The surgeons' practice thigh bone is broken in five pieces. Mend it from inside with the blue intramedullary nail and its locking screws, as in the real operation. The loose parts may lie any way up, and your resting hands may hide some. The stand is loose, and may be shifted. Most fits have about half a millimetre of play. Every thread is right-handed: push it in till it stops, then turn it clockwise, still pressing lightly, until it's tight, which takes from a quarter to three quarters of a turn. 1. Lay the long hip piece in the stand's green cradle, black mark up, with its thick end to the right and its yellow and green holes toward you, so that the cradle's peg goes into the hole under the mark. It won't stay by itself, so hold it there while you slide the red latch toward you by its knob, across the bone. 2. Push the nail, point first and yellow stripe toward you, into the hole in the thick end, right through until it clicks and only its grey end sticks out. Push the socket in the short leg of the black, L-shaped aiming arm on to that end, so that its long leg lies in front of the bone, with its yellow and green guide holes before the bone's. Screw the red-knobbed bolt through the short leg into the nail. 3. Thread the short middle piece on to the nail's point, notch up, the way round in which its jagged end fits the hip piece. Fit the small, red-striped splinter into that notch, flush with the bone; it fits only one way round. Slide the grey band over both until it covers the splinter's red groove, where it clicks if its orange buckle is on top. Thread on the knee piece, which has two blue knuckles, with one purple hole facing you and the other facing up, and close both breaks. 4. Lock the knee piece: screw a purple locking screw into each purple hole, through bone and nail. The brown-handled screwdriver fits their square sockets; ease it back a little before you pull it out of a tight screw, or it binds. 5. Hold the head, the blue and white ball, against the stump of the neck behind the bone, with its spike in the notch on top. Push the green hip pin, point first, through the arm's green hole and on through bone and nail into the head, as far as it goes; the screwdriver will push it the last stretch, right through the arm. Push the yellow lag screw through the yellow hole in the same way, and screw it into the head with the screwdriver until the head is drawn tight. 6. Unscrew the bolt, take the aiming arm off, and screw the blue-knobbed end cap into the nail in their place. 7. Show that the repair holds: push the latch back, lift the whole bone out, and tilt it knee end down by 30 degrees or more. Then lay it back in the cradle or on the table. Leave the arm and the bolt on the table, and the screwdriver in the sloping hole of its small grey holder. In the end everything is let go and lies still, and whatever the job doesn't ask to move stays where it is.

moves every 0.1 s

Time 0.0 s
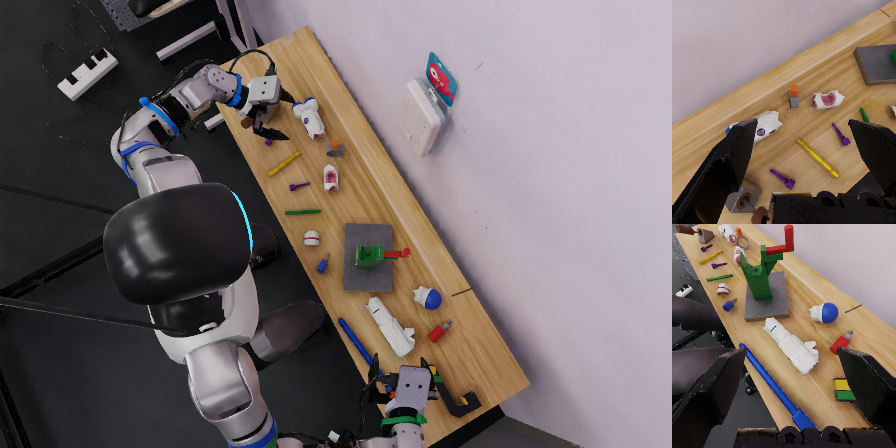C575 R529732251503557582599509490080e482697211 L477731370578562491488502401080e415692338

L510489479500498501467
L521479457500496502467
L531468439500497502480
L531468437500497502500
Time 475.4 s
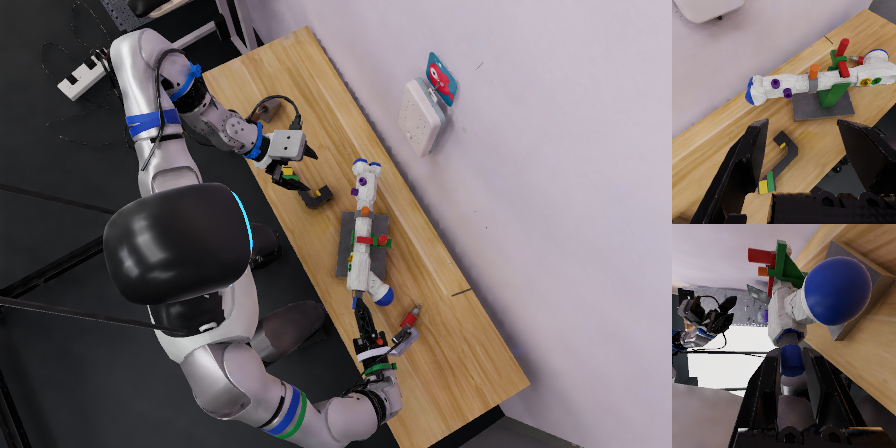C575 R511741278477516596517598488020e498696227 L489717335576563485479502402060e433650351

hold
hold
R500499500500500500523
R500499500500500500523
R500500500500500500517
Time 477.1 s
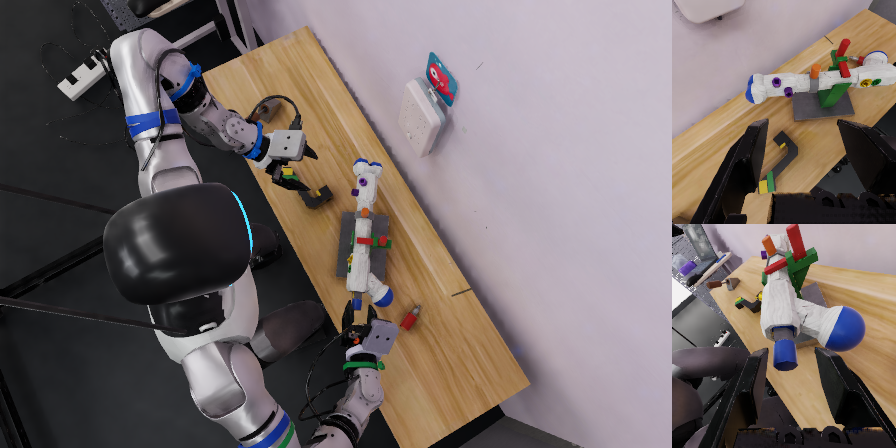C575 R512742276501540591593533485041e491690212 L489717335576563485479502402060e433650351

R501493504499492446500
R499494503499492446500
R499495502499492447500
R498495502499491447500
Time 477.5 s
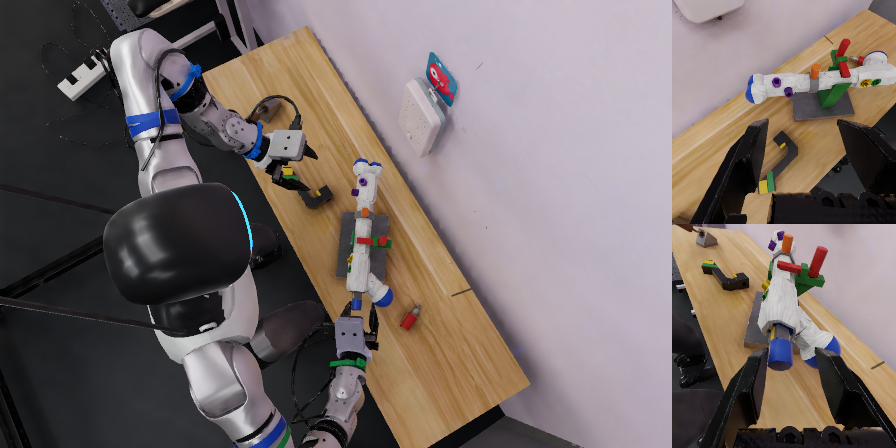C575 R514742276519538591595470493041e488691210 L489717335576563485479502402060e433650351

R500495503498491447500
R499495502497491447500
R499497501498494465500
R498497502500496483500
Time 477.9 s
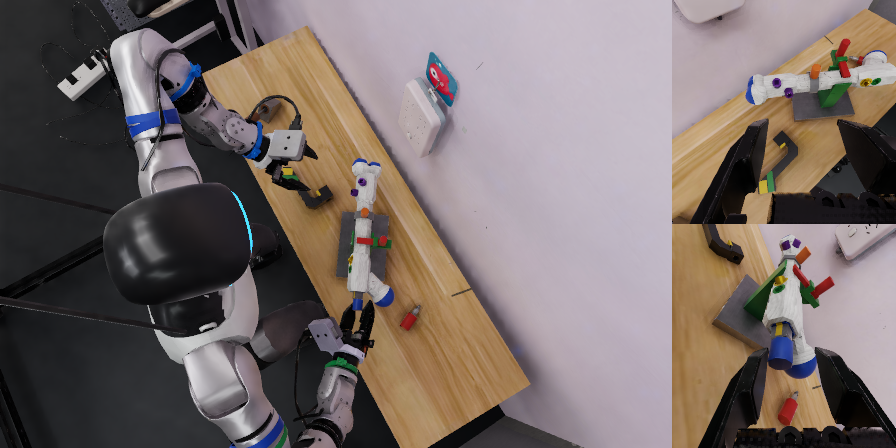C575 R514740277528529592568427502041e486693210 L489717335576563485479502402060e433650351

R499497502501498496500
hold
hold
hold
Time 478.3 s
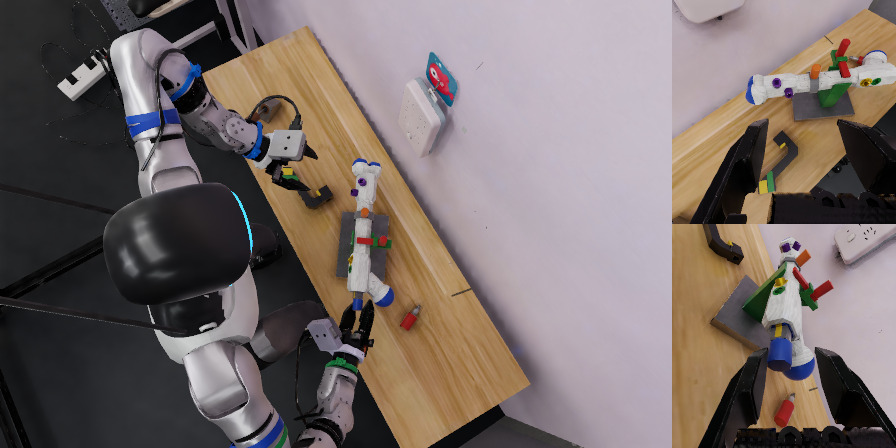C575 R514740277528528592567425503041e486693211 L489717335576563485479502402060e433650351

hold
hold
hold
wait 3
R500500500500500500460
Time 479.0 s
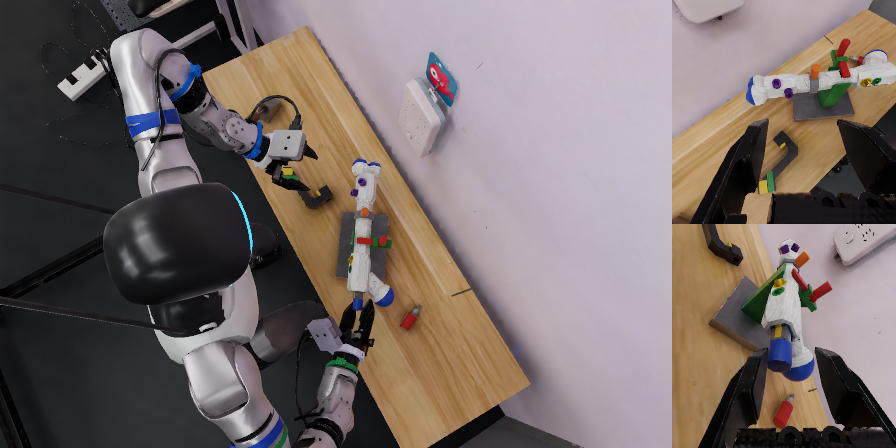C575 R513740277527528592567426504034e486693211 L489717335576563485479502402060e433650351

R500501500500500500460
R503497500502502499474
R505495501502502499481
R504495501502501499482
